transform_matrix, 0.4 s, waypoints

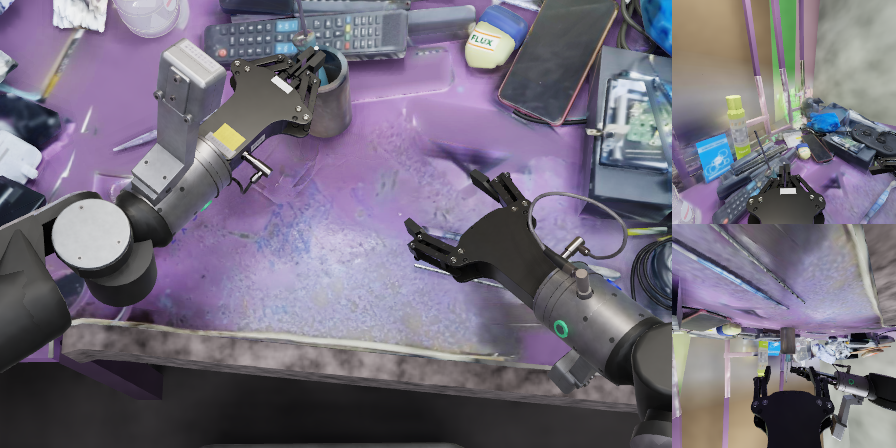R 393 -104 134, 69 52 -50, -60 80 0, 69. L 529 21 157, 75 -63 -18, -64 -77 0, 3. Camera 151 9 851, 30 -1 -95, -1 -100 1
right matrix: -0.401 -0.599 0.693 0.393 -0.295 0.801 0.521 -0.104 -0.867 0.005 -0.498 0.134; gripper: 0.069
left matrix: 0.132 -0.643 0.755 0.529 -0.115 -0.766 -0.632 0.021 0.985 -0.003 -0.175 0.157; gripper: 0.003

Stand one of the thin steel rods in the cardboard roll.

right matrix: -0.401 -0.598 0.694 0.393 -0.294 0.801 0.521 -0.104 -0.868 0.004 -0.497 0.133; gripper: 0.070
left matrix: 0.136 -0.644 0.753 0.527 -0.118 -0.765 -0.633 0.021 0.984 -0.003 -0.180 0.146; gripper: 0.000
